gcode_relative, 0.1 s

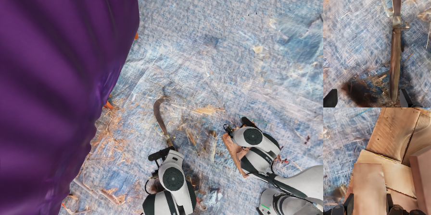R 434 -196 152, 4 -18 -98, -95 -31 2, 49. L 456 228 268, 8 0 -100, -6 -100 0, 89. Camera 495 240 1258, 24 -12 -96, -43 -90 0

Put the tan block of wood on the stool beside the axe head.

T1 G91 G1 X0.0 Y0.0 Z0.0 A0.1 B0.2 C0.0 S64.4
T2 G91 G1 X0.0 Y0.0 Z0.0 A0.0 B0.0 C0.0 S88.7
